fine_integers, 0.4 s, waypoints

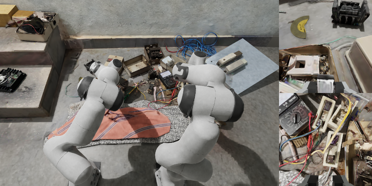R 541 -387 208, 0 0 -100, -18 -98 0, 17. L 694 221 62, 23 44 -87, 88 -48 -1, 21. Camera -179 -43 1141, 56 -1 -83, 2 -100 3
54129,-38692,20818,-31269,2815,62,1707,69388,22097,6181,-24055,-14299,-6378,2115

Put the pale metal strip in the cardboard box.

54098,-38675,20830,-31293,2785,79,1865,69472,22076,6200,-24004,-14404,-6367,1563
